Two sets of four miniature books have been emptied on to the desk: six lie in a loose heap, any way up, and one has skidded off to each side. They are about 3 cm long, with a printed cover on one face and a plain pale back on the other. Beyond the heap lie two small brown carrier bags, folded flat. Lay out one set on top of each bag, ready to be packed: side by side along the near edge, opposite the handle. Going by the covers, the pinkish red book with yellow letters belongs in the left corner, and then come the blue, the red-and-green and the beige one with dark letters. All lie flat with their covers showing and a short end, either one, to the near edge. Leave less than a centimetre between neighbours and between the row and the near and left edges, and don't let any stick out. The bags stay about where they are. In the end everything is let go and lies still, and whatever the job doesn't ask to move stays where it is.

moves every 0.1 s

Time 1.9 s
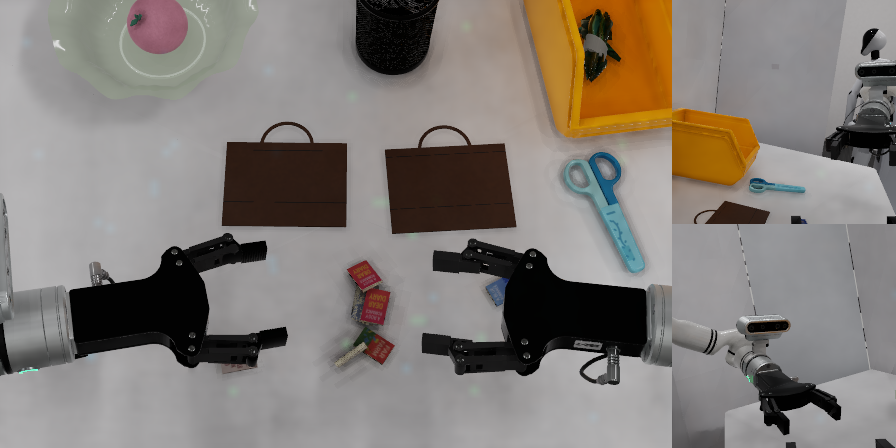C568 R519654296402513516518517597063e574617248 L491661300596518521524486404062e430619241

R505504503498502493500 L496503501499500508500
R511508507497503485500 L492506503497499515500
R514510507497503482500 L490508503498498518500
R516512508497503482500 L489510503498499518500
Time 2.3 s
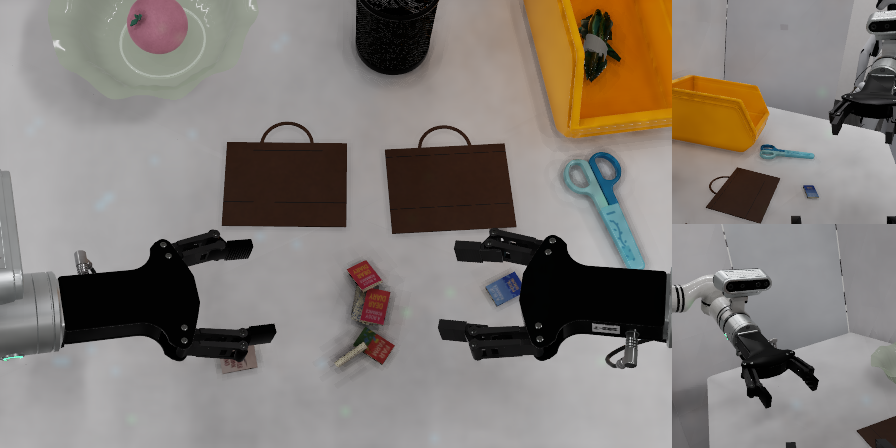C568 R524657300408533519525517595063e571619244 L488663301590539521528487405062e431620236

R518513509497503483500e506502490 L487510504497499518500e487498491
R519513511497504483500e511501491 L485510505497499519500e482496494
R523513512497505482500 L481510506498499519500
R523514512497504481500 L481510506498499519500
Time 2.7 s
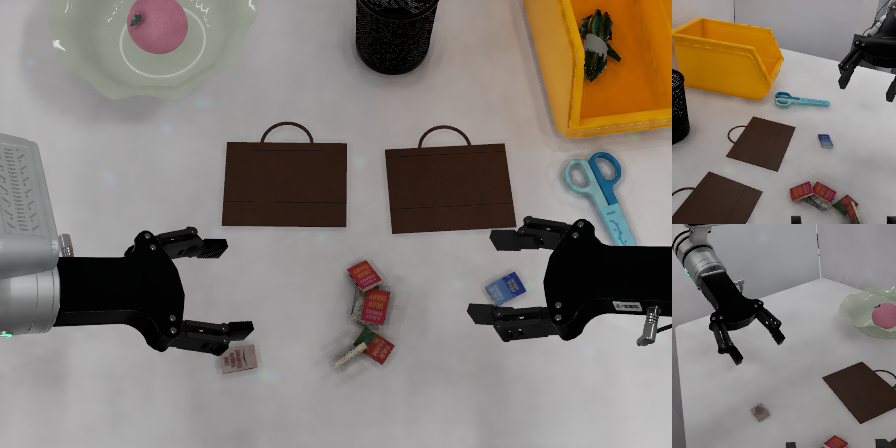C568 R532662304420556521535515593063e573619242 L482667303576562520533490406062e427619235

R522513512497503481500 L483510506498499519500
R521512513497503482500e512497503 L484509505498500519500e486493511
R521512513497503482500e514496503 L485508504497500519500e485491514
R522512511498503483500 L485507506498500518500
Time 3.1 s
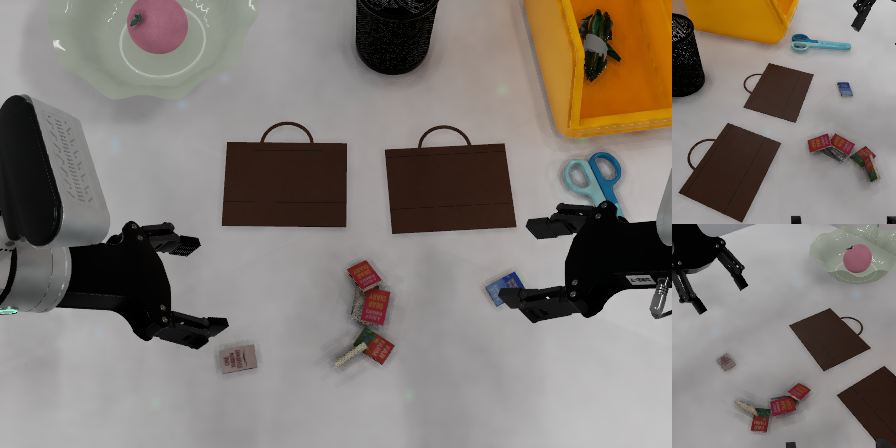C568 R540668309438576521543510590063e576618244 L476671305557581518536495407062e423617239

R514507508499502489500 L491504504500500511500
R511505507499502491500 L494503502500500509500
R512506507498502490500e511496504 L493504501498500510500e495493513
R510505506498501490500e513495504 L496502502498501510500e494492516
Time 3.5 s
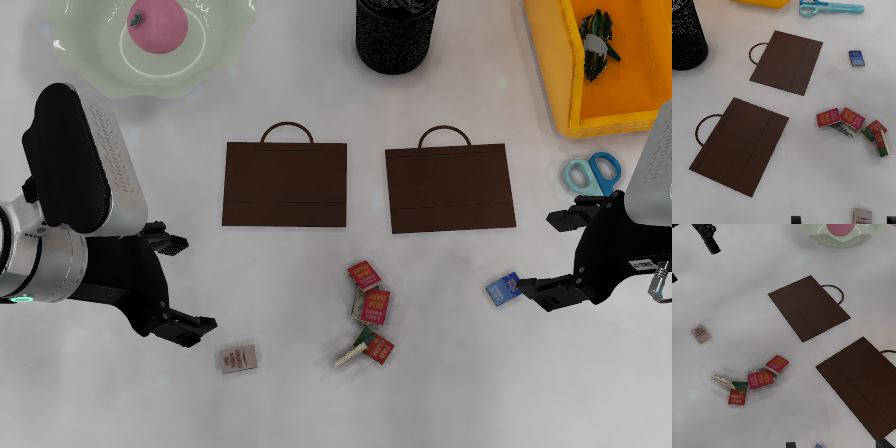C568 R545671311450584520546507588063e578617246 L473672305544588516537498407062e422615244

R511504506499501491500 L494501504499500509500
R508503505500501492500 L497500502500500504500
R506502504500501493500
R505502503499501494500e507496504
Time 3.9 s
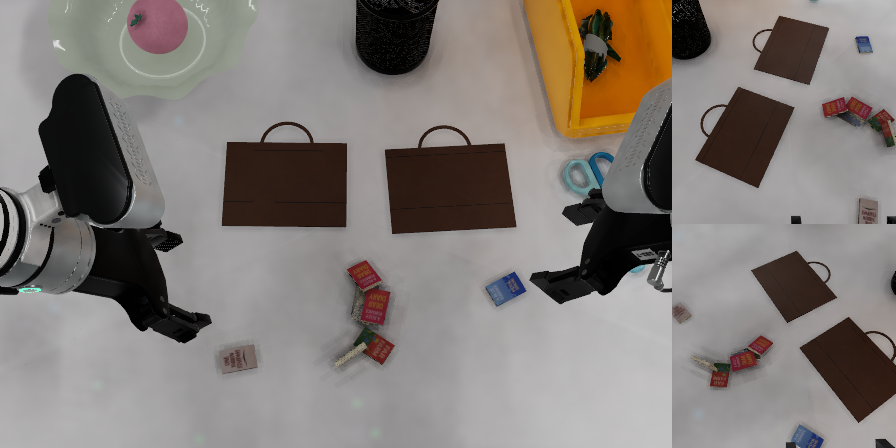C568 R548672312460590520549503587063e579616248 L472673306540591515537499407062e421614247

R504503503498501494500e509495505
R507502505499501493500 Le493496501
R506501504500501494500 Le492496502
R503500501
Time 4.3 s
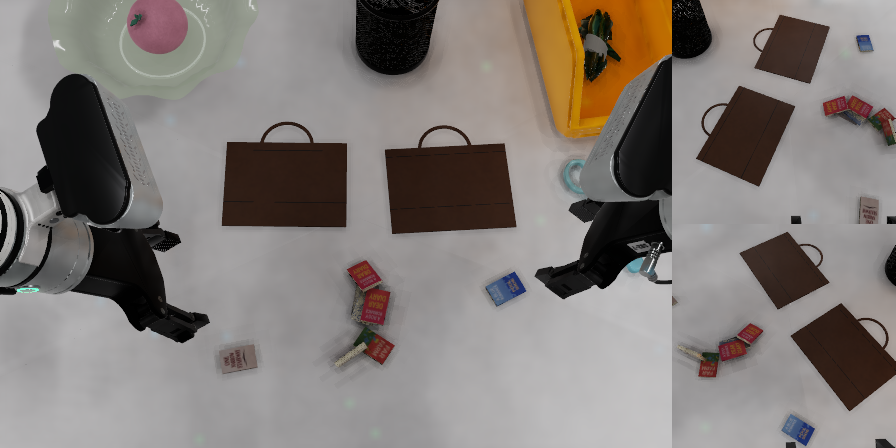C568 R550673314467593519550500587063e581615249 L472673306539591515537500407062e420613247

hold
hold
hold
hold
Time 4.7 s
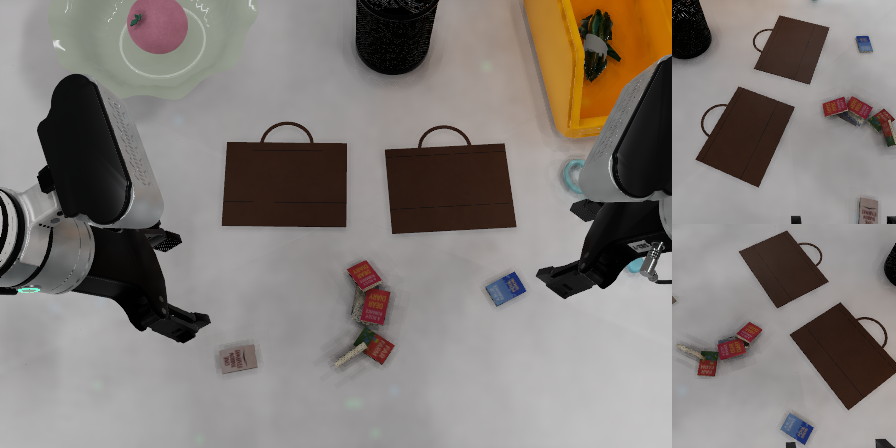C568 R550673314468593519550500587063e581615249 L472673306540591515537500407062e420613247

hold
hold
hold
L513505496500498500474
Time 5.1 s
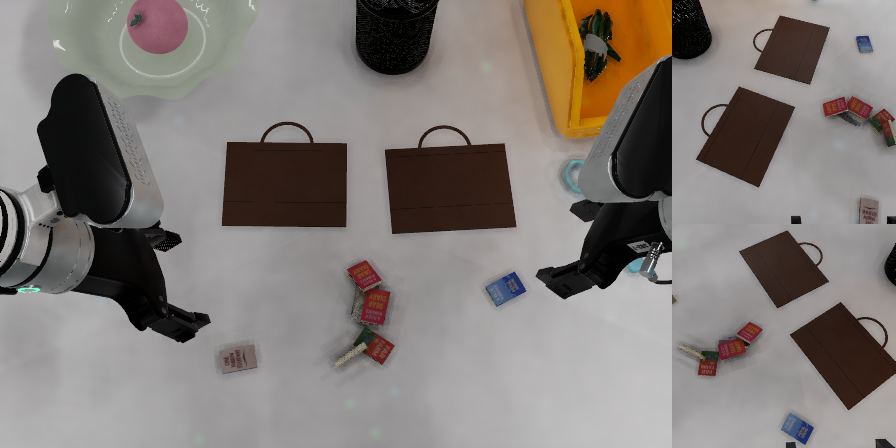C568 R550673314468593519550500587063e581615249 L473673306539591516538500407058e421614246

L526510491501496499474
L529511489501497499483
L528512490500496499500
L531513490500496499500e508505493
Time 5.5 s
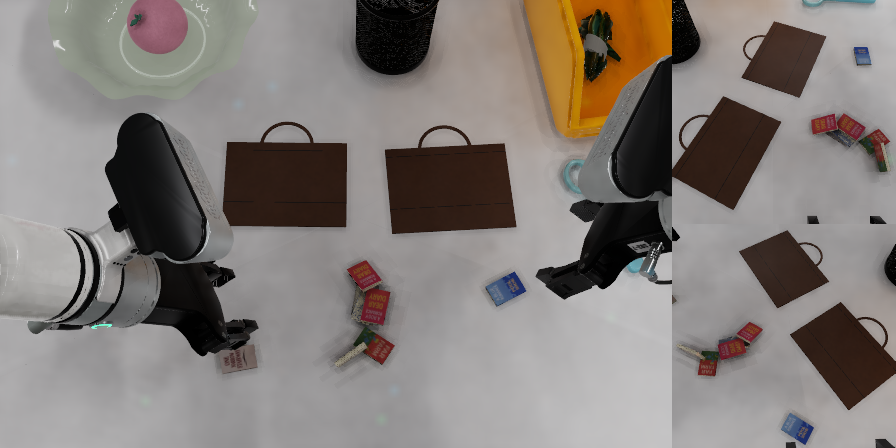C568 R550673314468593519550500587063e581615249 L484678302539590519543500410037e426617242

L534513488500496498500e506504494
L519508494
L518510494501497500500
L525514492501496500500
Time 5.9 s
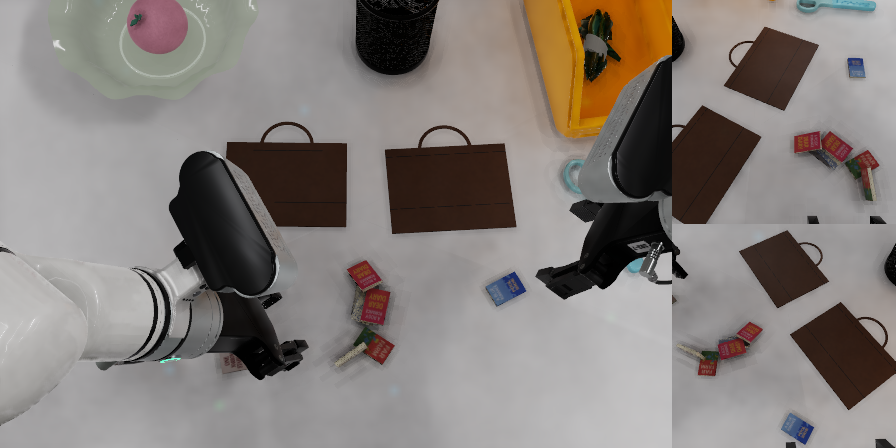C568 R550673314468593519550500587063e581615249 L494682299539590521547500412036e429619240

L533516488500497498500e509503497
L521510494500497499500e497498505
L515513496501497500500
L519520496502494500500
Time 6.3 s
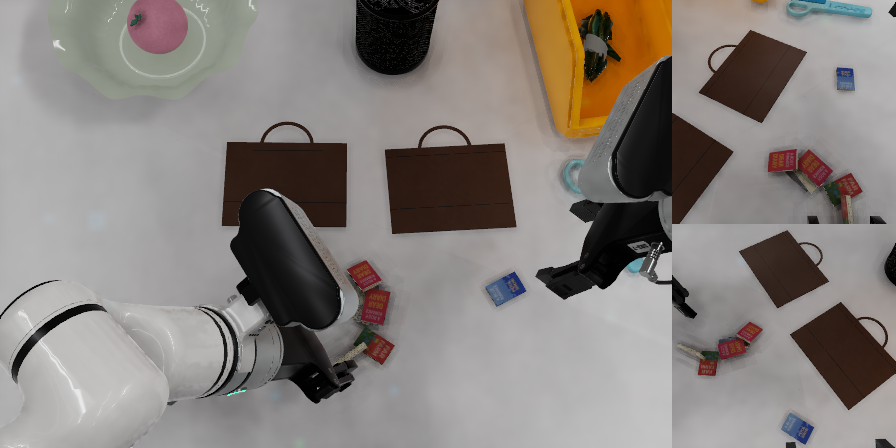C568 R550673314468593519550500587063e581615249 L502687296539589524551500414036e432620240

L518520492500496499500
L511514496e496498506
L504508497e488495512
L502503496
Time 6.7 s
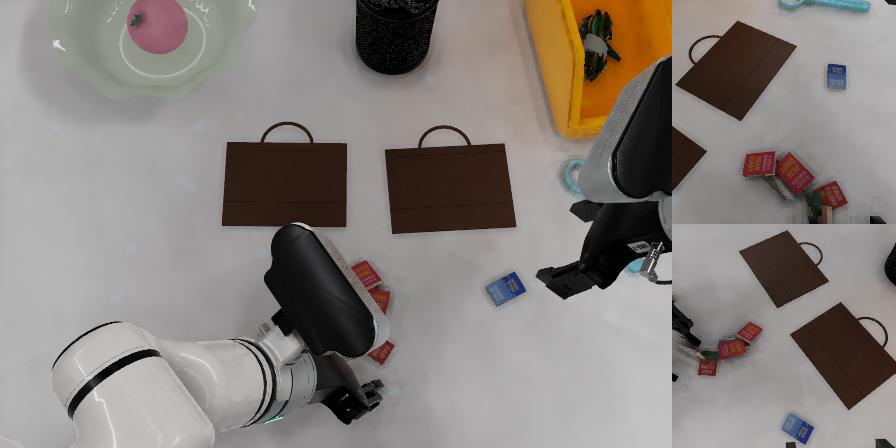C568 R550673314468593519550500587063e581615249 L508693293539589525555499416036e433620240

L503500495
L504500495
L504500494e491495511
L503501494e489493515
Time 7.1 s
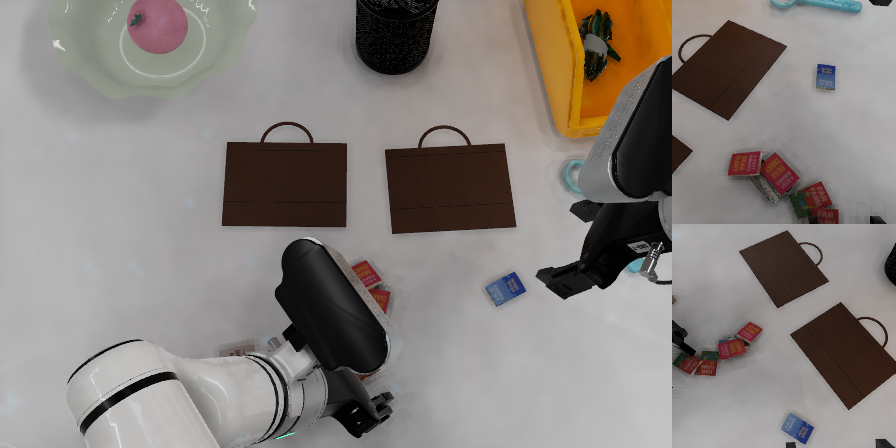C568 R550673314468593519550500587063e581615249 L510693290539589525555499417036e432619241

L492493497
L483486497
L481491498
L484499499e482492506
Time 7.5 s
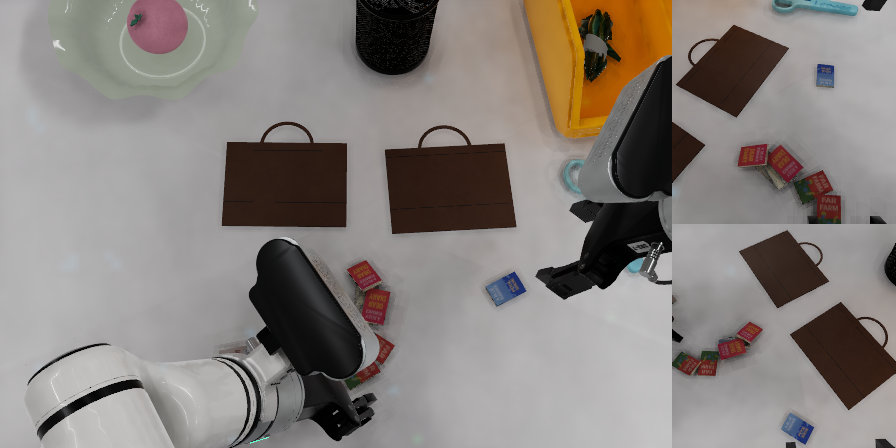C568 R550673314468593519550500587063e581615249 L505689289540588525555499416036e426617242

L489501498e484492508
L491499500
L492499499
L492500499
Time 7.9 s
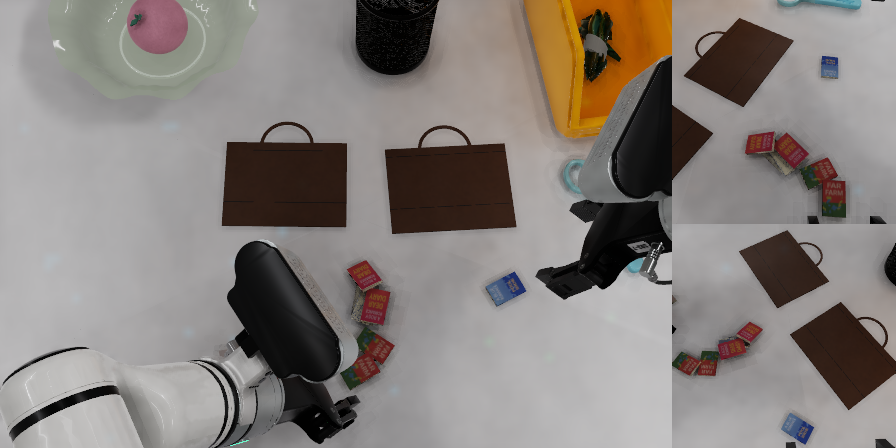C568 R550673314468593519550500587063e581615249 L502689289539588525554500416036e422615244

L492500498
L495500499
hold
hold
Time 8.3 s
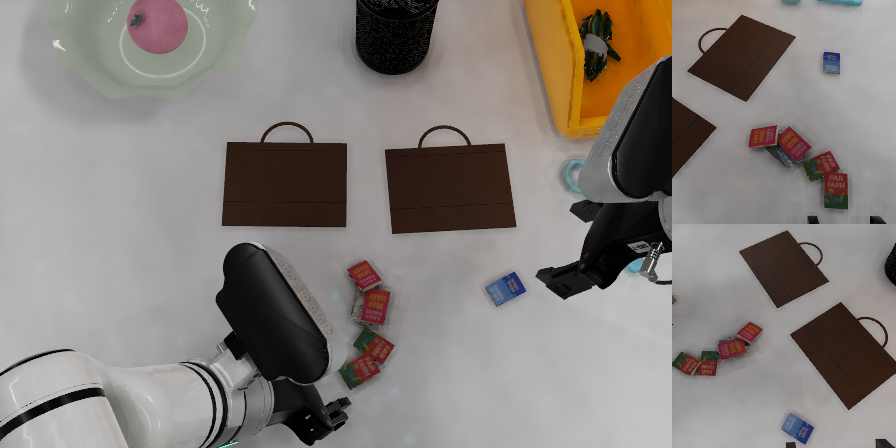C568 R550673314468593519550500587063e581615249 L501689289539588525554500416036e421615244

hold
L513504507501503498500
L526506514502506497500
L522502511502504498500
L514505506501501499494
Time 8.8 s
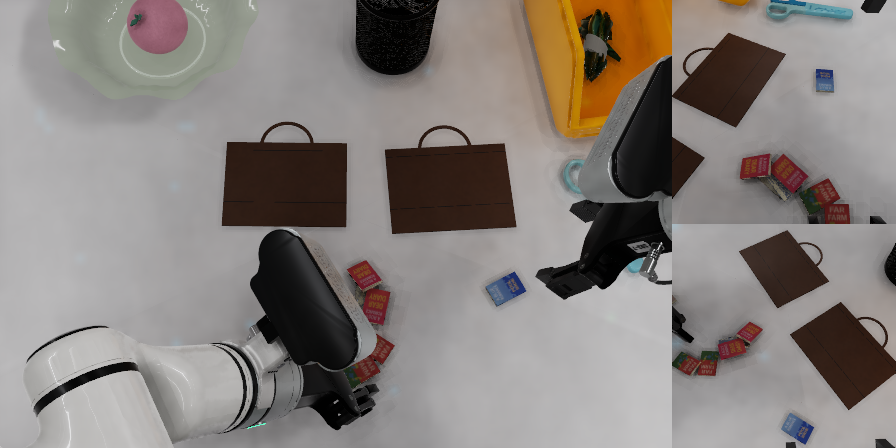C568 R550673314468593519550500587063e581615249 L507690292543587525550500413036e424615247

L509513505500500500494
L507513504e505498509
L506509502e502497509
L501506501
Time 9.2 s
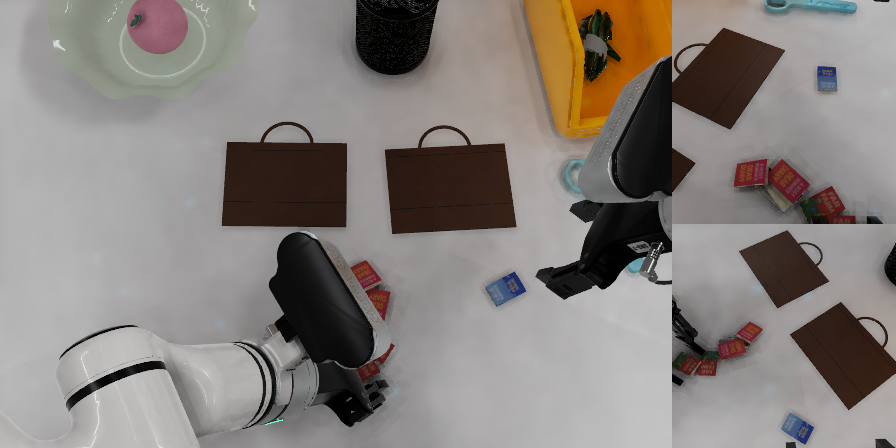C568 R550673314468593519550500587063e581615249 L510695293543587525550500413031e427615250

L499504501
L500503501500500500482
L500503500500500500482
L501502499500500500488e498497506
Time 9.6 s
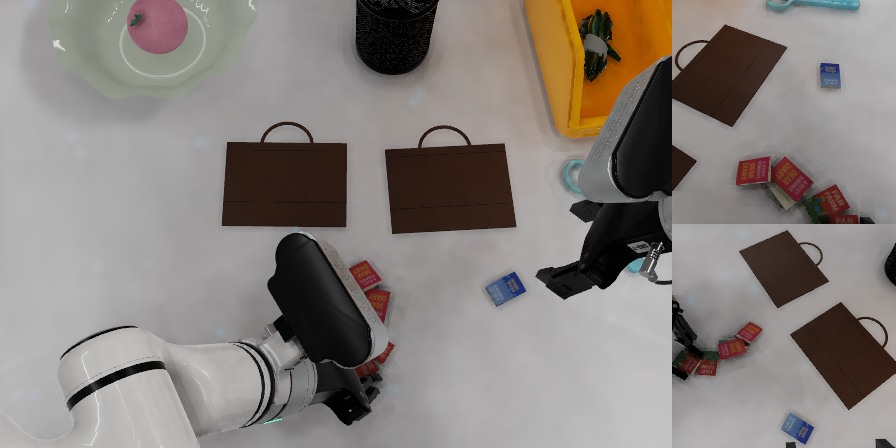C568 R550673314468593519550500587063e581615249 L510696294543587525550500414020e426614250

L501501499500500500494e498497506
L498495500500501501494
L498490501500500500494
L499480502500500500504
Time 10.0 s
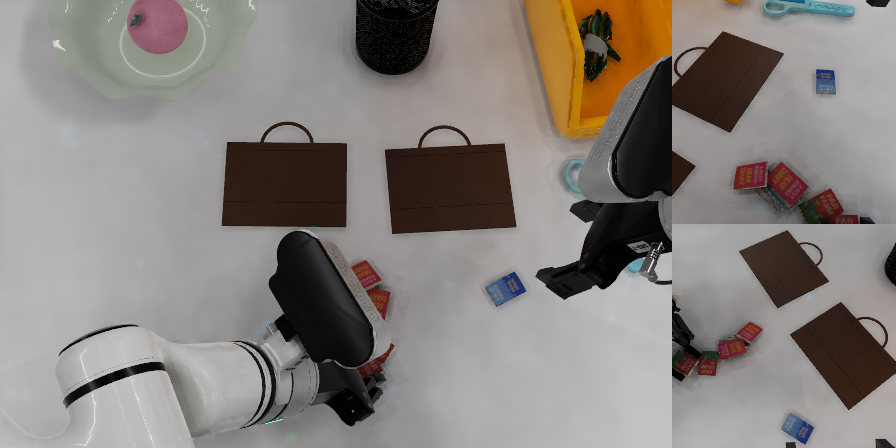C568 R550673314468593519550500587063e581615249 L510693293543587524550500413020e425613252

L498473501
L499482501
L498495501
L498501500
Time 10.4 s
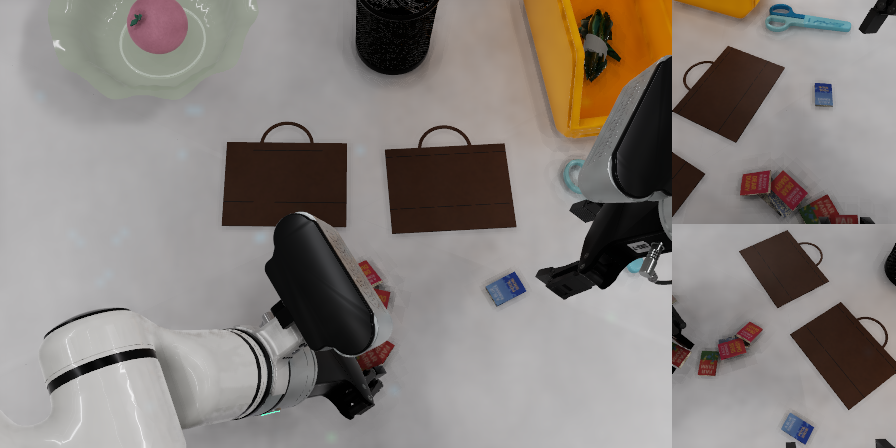C568 R550673314468593519550500587063e581615249 L510688294543587524550500413020e424612253

hold
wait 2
L497500507499492500500
L494499514498484501500
L491499522498482501500
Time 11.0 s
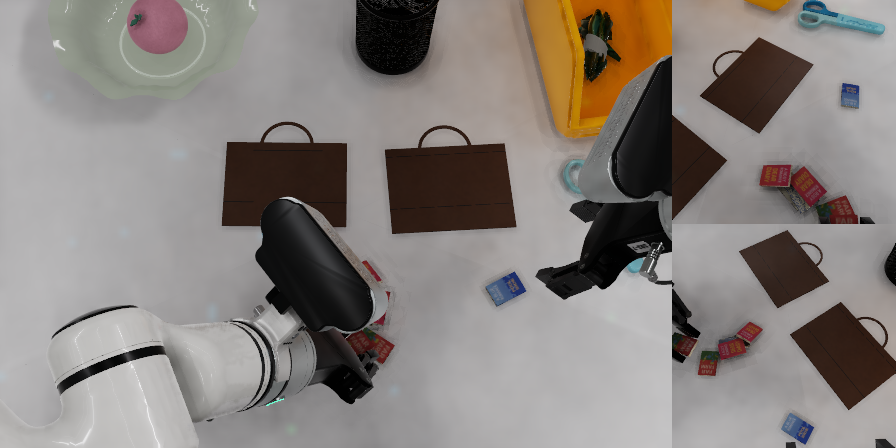C568 R550673314468593519550500587063e581615249 L508687298538588529562498422020e427613253

L490499528499482501500
L487500532499482502500
L489500532498483501500e511493517
L493499521499489500500e503490519
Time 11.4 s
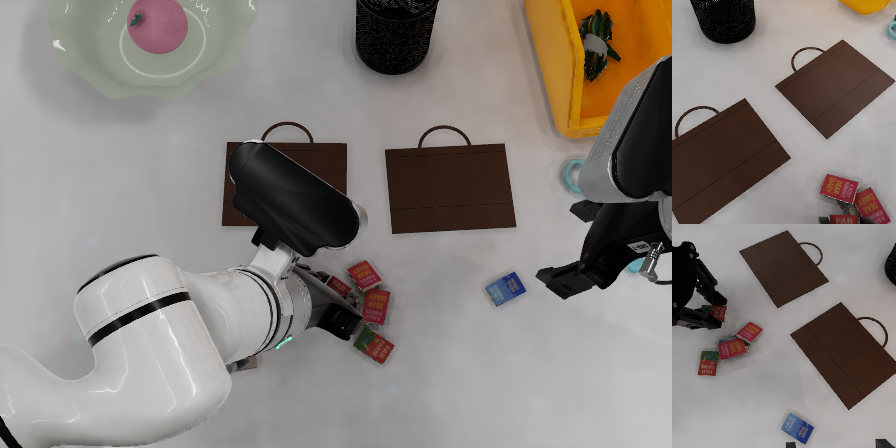C568 R550673314468593519550500587063e581615249 L503687310529589535580498440020e432613256

L492499523500490501500
L489502529499486501500
L492500522499489501500
L493502520499489501500e509490517
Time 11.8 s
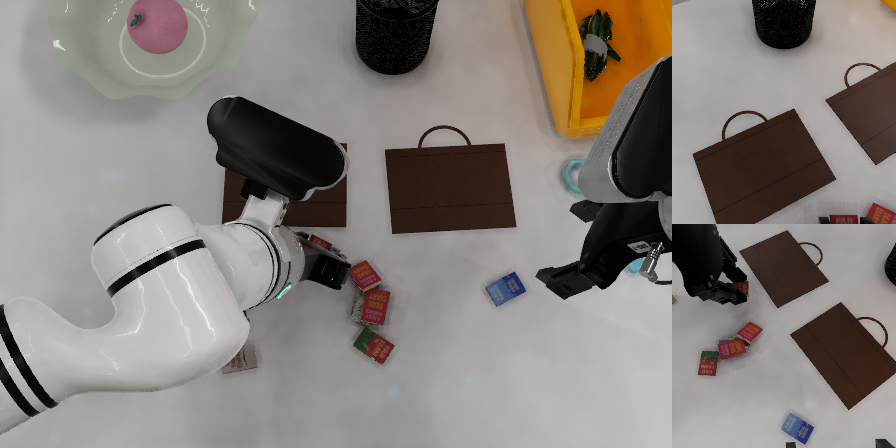C568 R550673314468593519550500587063e581615249 L499688319522590538588498453020e435611260

L491504526498486501500e511487520
L492501523500491501500
L496502518500490500500
L495506517499488500500
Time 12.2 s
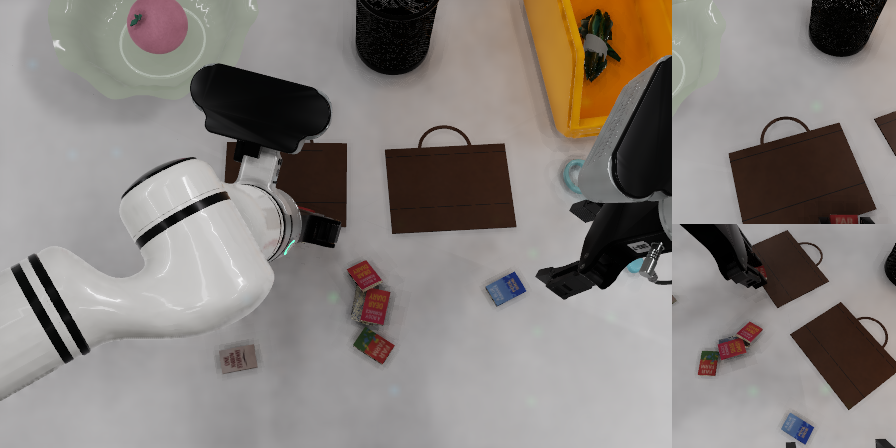C568 R550673314468593519550500587063e581615249 L494690328513591539596498472020e440607266

L496505517499489501500e514488515
L499505512499488501500e515487515
L499504511499489501500
L499505507499490501500
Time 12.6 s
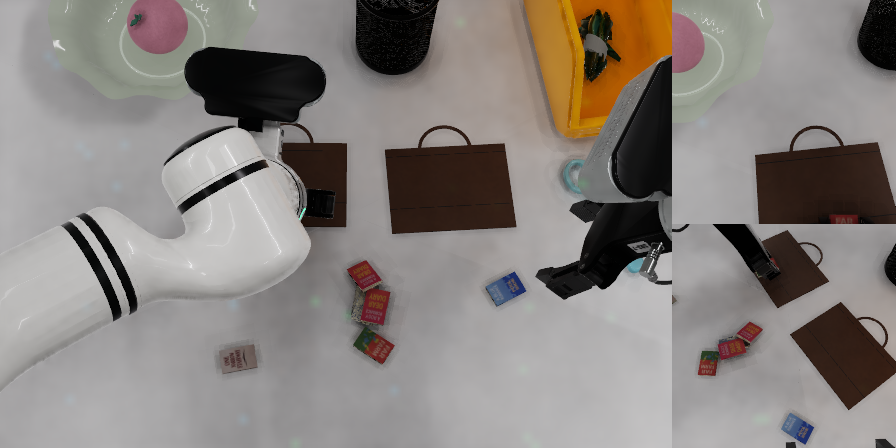C568 R550673314468593519550500587063e581615249 L492692333504592539599500490020e446603270

L502503503500494500500
L502503502500497500500
L500505503500496500500e506492507
L500506503500495500500e508491508
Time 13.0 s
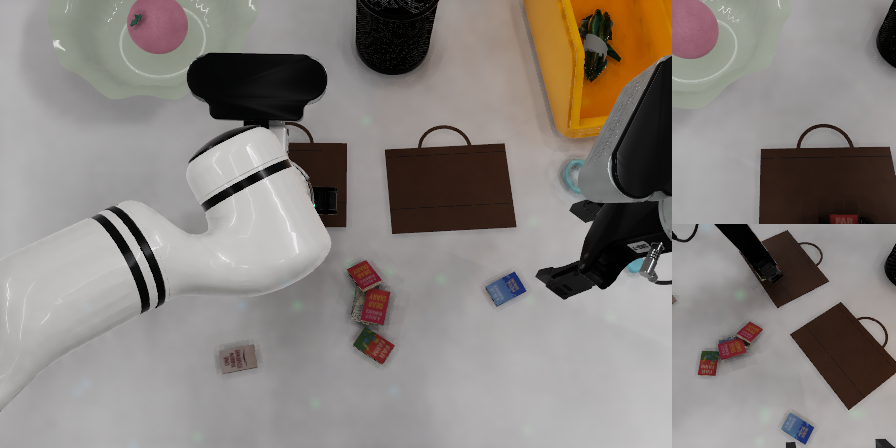C568 R550673314468593519550500587063e581615249 L492695334501592539600500497020e450602271

L501504504
L500505502
L503504499
L502501499
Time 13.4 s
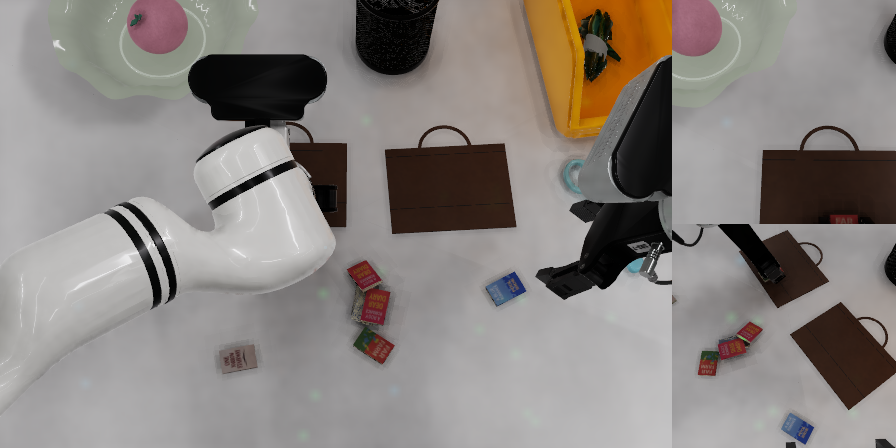C568 R550673314468593519550500587063e581615249 L492696335501592539600500499020e452601272

hold
hold
hold
hold
R498504498497507497500 L500500500500500500514
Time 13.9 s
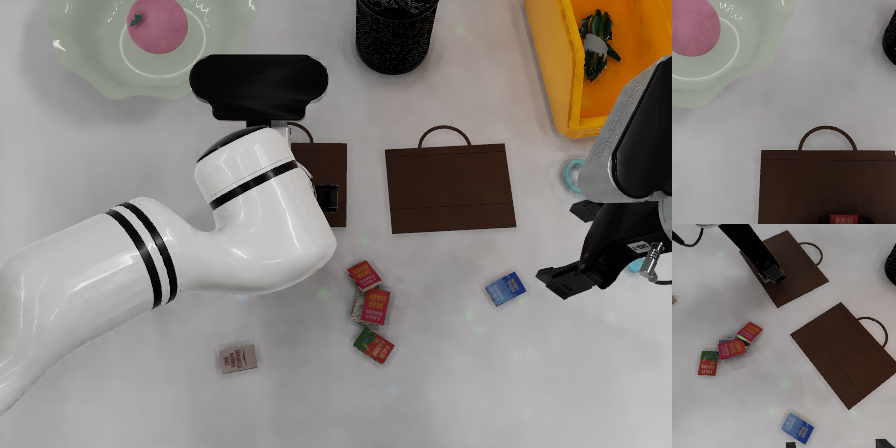C568 R550673313469593519552500585063e580615250 L492696335501592539600500499021e452601272

R496508495493513494500 L500500500500500500508
R491510493492513493485
R491511493493514493485e491499507
R490514492493514493491e494498507 L500493500e495492507
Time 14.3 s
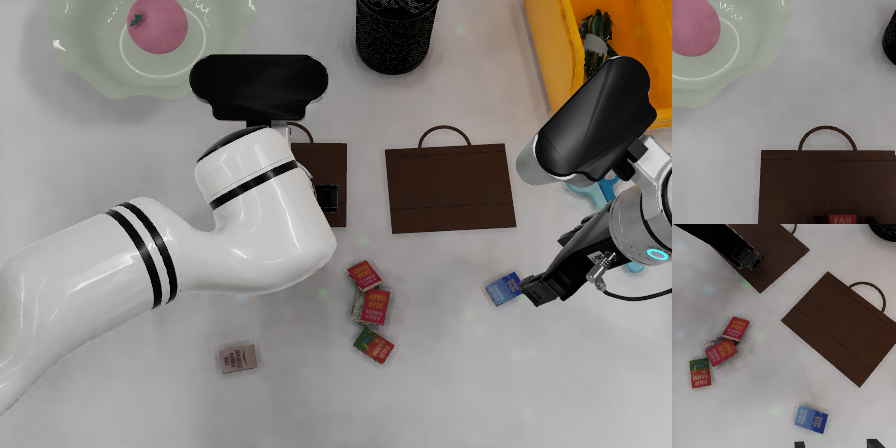C568 R547678310482598513570503571049e575616252 L493696334501592539600500499028e451601272

R493515493493513492500 L500486500e492489510
R494513495493514493500 L492478503
R492512494493514493500 L485474502
R495510496494512494500e495492516 L478478502
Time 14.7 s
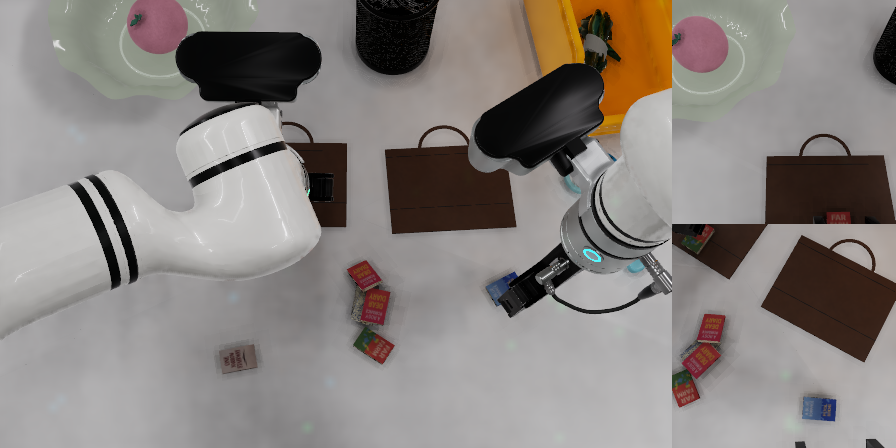C568 R545684307494600505584502554049e569615256 L490687334502592539600499497028e445597275

R495507498495508495500e503491517 L476484502
R501504502496506496500 L477488501
R500503503497505497500 L483490501
R499501502499503499500 L486493501
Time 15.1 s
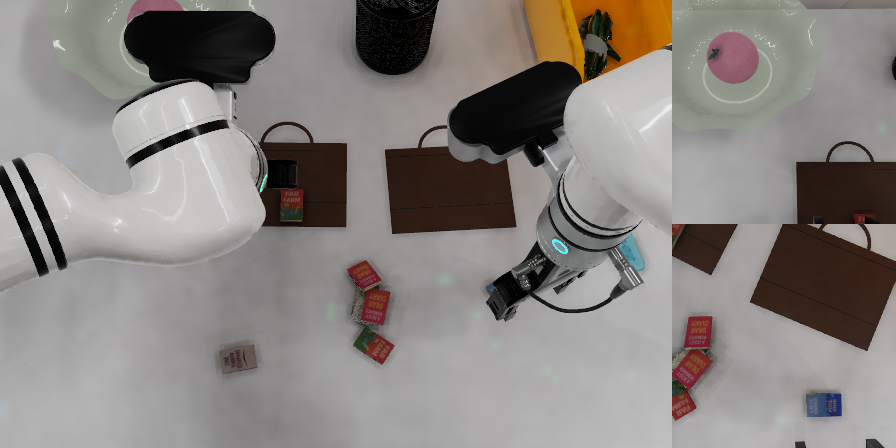C568 R545686307500600499589501546049e569612261 L484682334501592539600500498028e437595276

R499500502e511495506 L488495500
R499499501e514494506 L489497500
R503499502 L491497501
R501499503 L493497500
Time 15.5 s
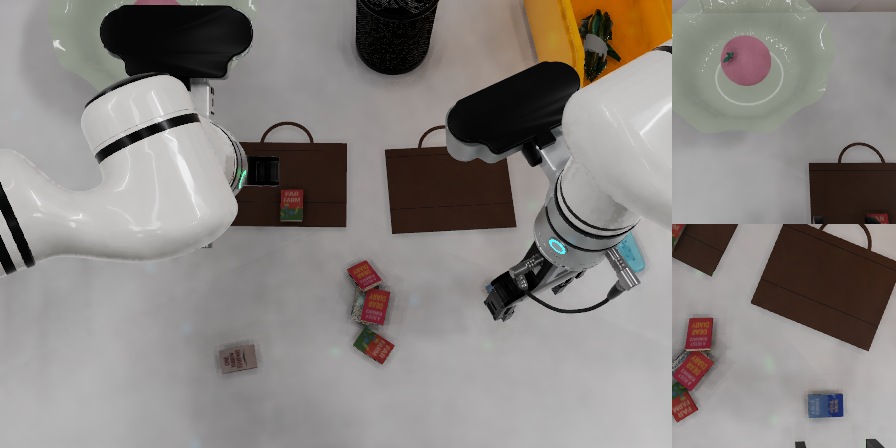C568 R544686307500600499589501546049e572611263 L480680334501592539600500498028e433595276

L493497500
Re509495505 L493498500
Re511494505 L493498501
R503499501 L495498500
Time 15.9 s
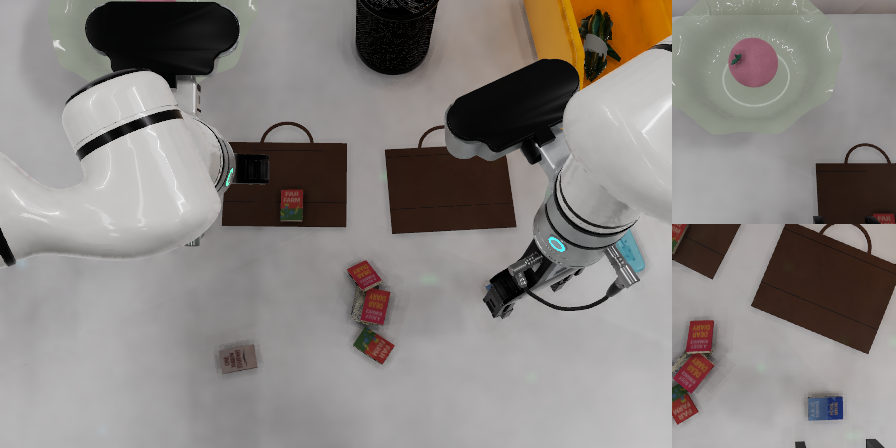C568 R544686307500600500589501546049e574610264 L478679334501592539600500498028e432594276

L497499500
hold
hold
hold
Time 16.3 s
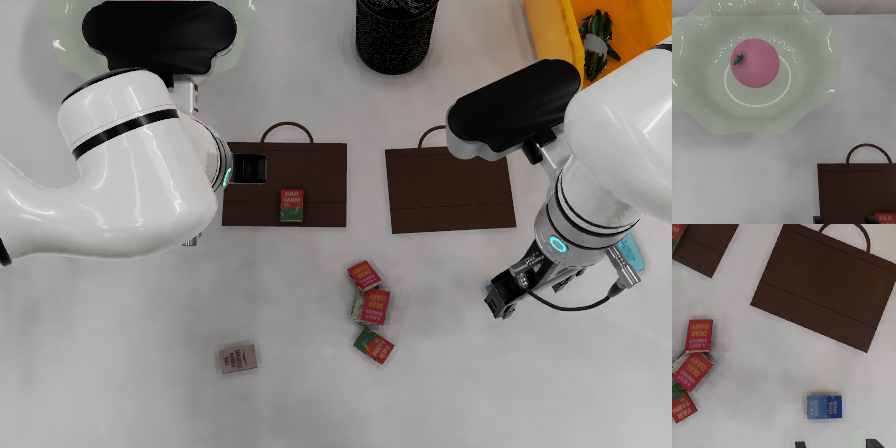C568 R544686307500600499589500546049e574609264 L478679334501592539600500498028e431594276

hold
hold
hold
R496512507500500500493
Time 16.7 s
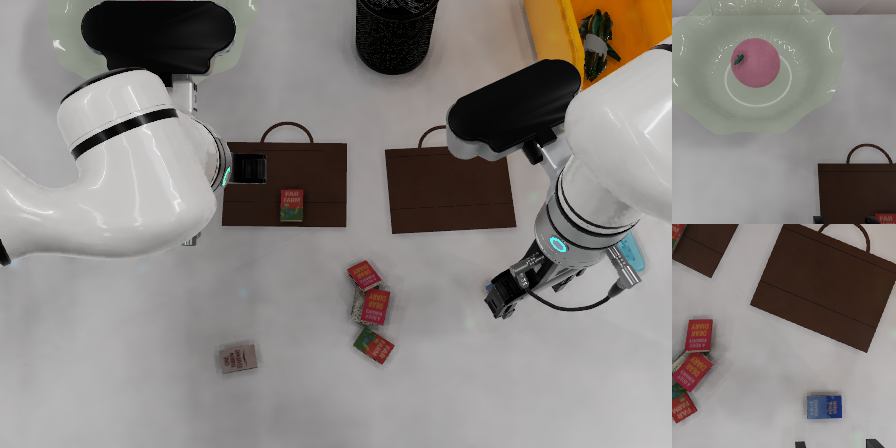C568 R544687308500600499589500545048e574609264 L477679334501592539600500498028e431594276

R493524514500500500493
R493523511
R494518506
R497513502
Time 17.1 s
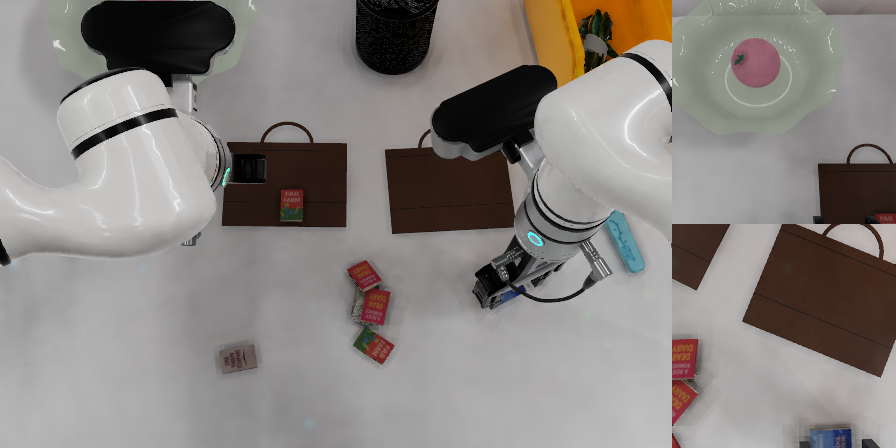C568 R543695311500600499589501545043e571608266 L477679334501592539600500498028e431594276

R498510500e503497504
R498506500e505496504
R501503501
R501502501500500500483
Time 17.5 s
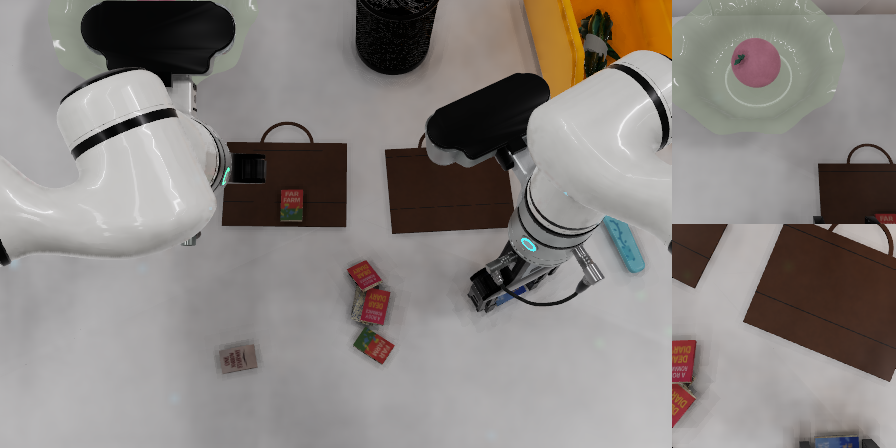C568 R542697311500600500589500546043e571608267 L477679334501592539600500498028e431594276

R500502499500500500483
R500501499500500500489
R500501499500500500495
R500496499500500500495
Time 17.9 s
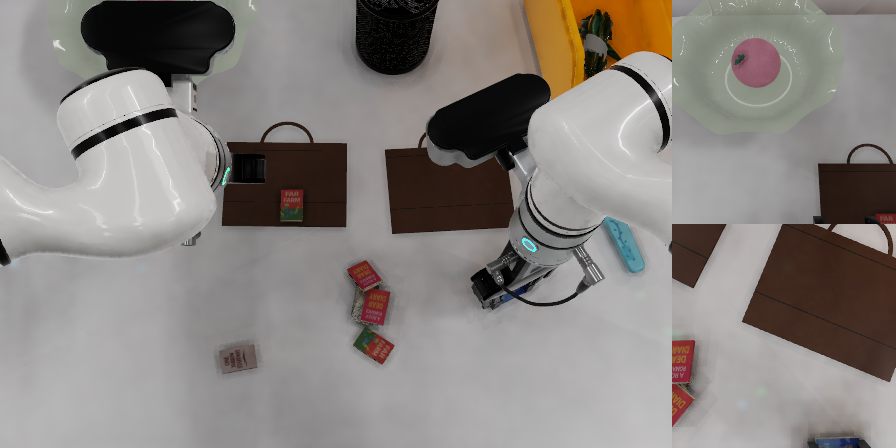C568 R542697311500600500589500546031e572607267 L477679334501592539600500498028e431594276

R500491499500500500495
R501480500500500499505e510492507
R501472500e512489509
R502480502
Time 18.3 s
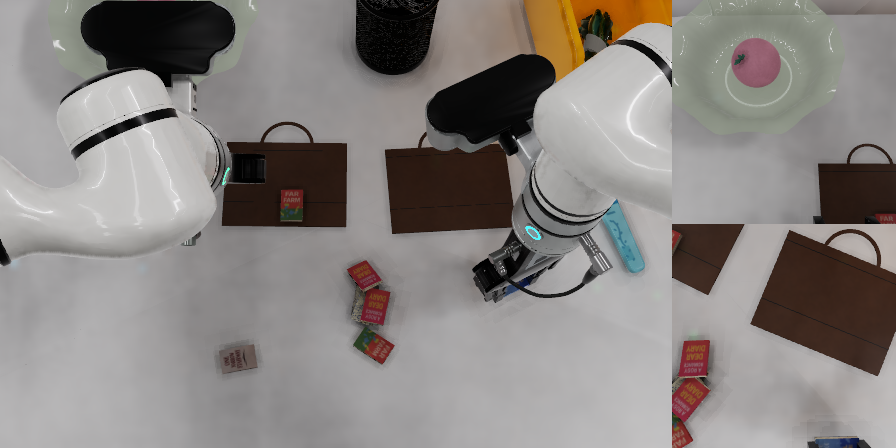C568 R542689311500600500589500546031e574605269 L477679334501592539600500498028e431594276

R502494501
hold
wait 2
R498499503501492500500
R496499506502485499500
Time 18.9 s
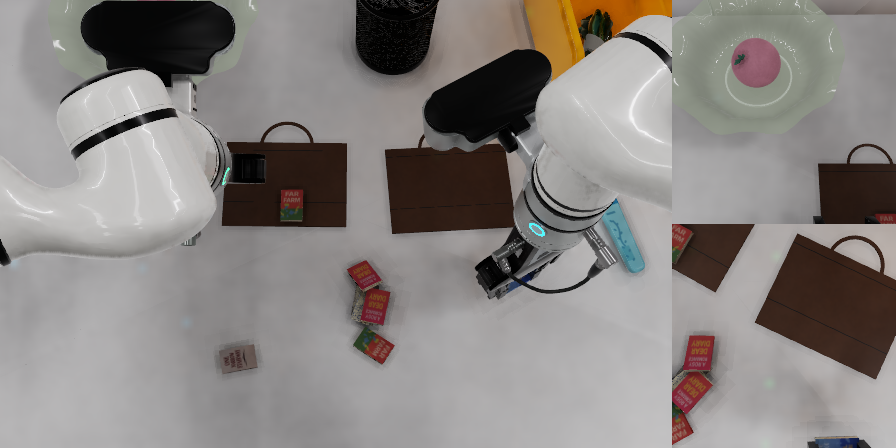C568 R542689312501600501585499553031e574604270 L477679334501592539600500498028e431594276

R493499510502482499500
R492498512502482499500
R489498515503482499500
R487498517503482498500
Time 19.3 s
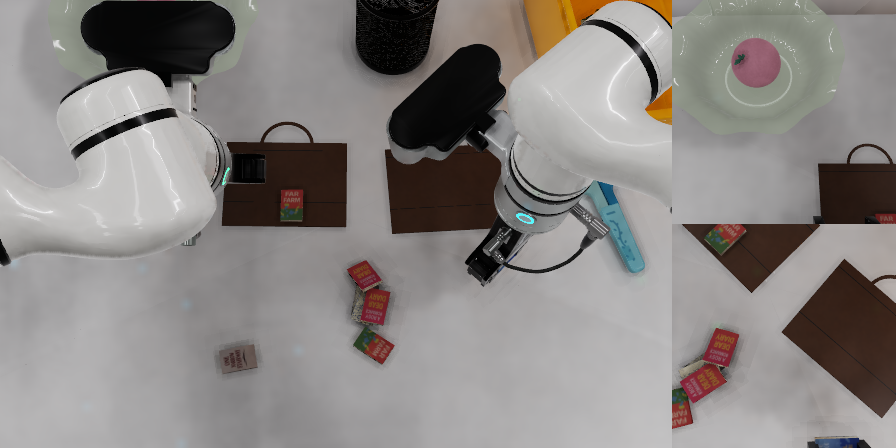C568 R539688317502600504568496573031e572602273 L477679334501592539600500498028e431594276

R485498519503482498500
R482499519503481499500
R483501519502481499500
R484503518502482499500
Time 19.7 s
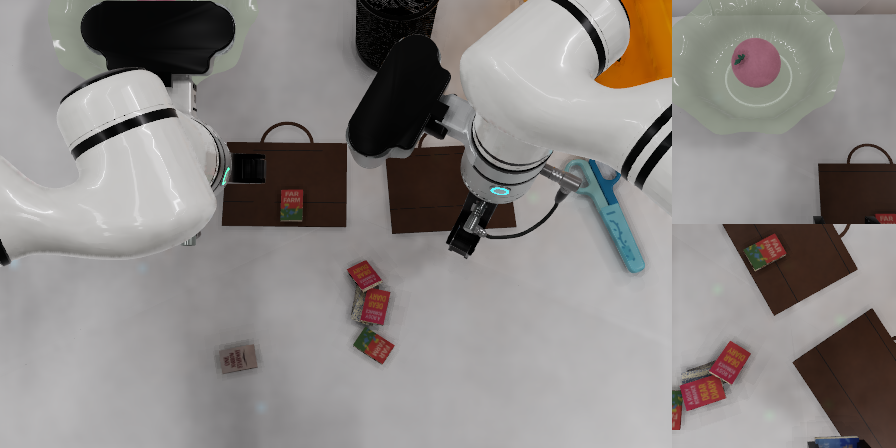C568 R534688324503600507548492587031e566598277 L477679334501592539600500498028e431594276

R485504516503482499500
R486505513503482499500
R489506510502482499500
R491507508502482499500
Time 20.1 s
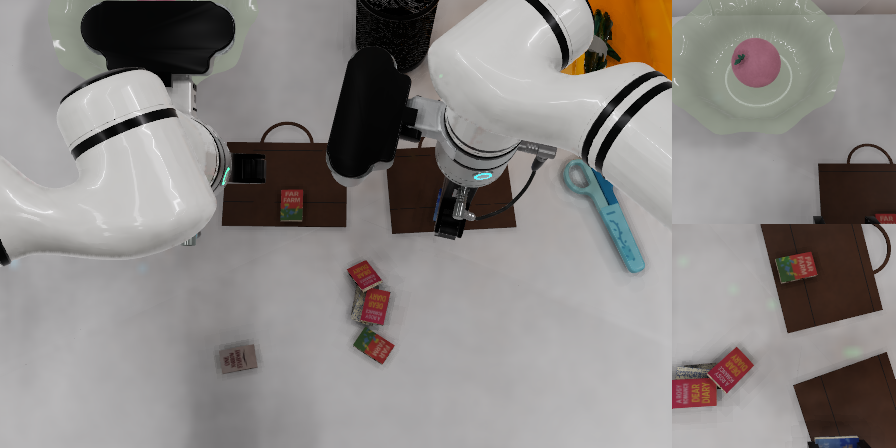C568 R529691330502599512520488597031e560595280 L477679334501592539600500498028e431594276

R495504504502489500500
R496504502502489500500
R498506502502485499500
R500505501501491499500
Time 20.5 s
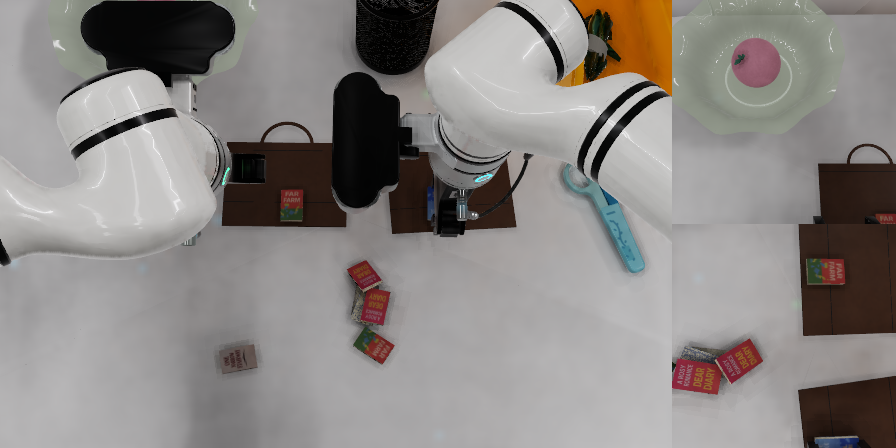C568 R527692331500599515502485599031e560596279 L477679334501592539600500498028e431594276

R499504500500495499500e499496503
R498505500500495499500e498496503
R498504503501495500500
R499503502501497500500
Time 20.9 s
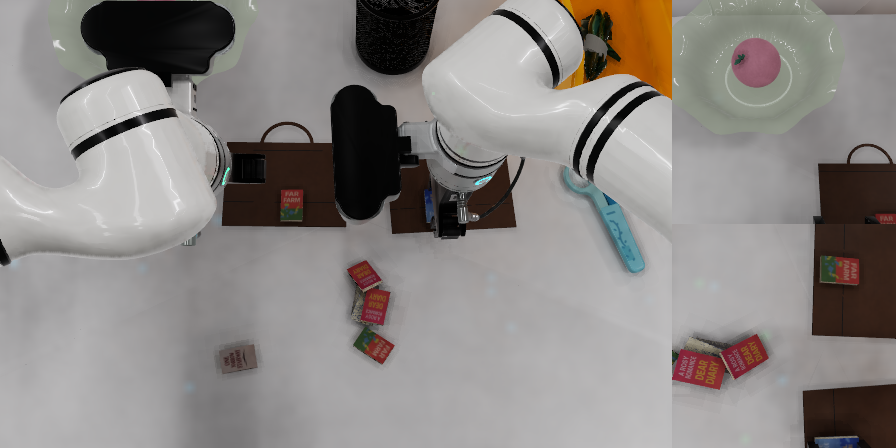C568 R527694332500599516495484599031e559595280 L477679334501592539600500498028e431594276

R499504500
R499506499
R499504499
hold
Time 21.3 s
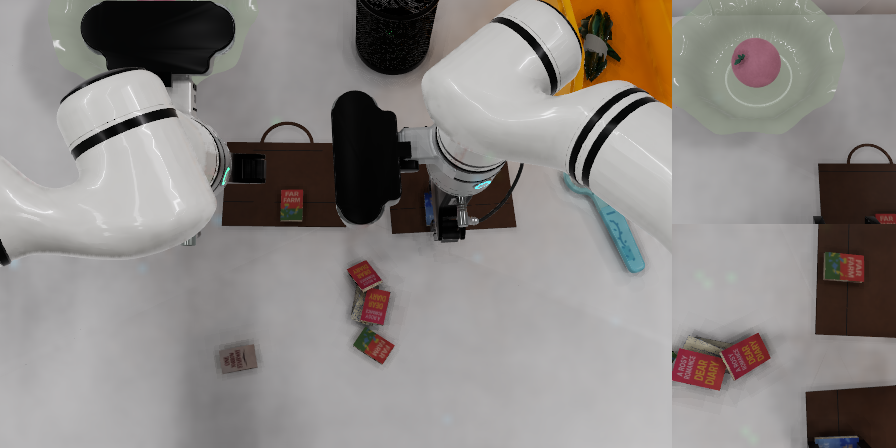C568 R527696332500599515495485599031e559595280 L477679334501592539600500498028e431594276

hold
hold
R499500500500500500514 L491500503
R499500500500500500509 L481500506
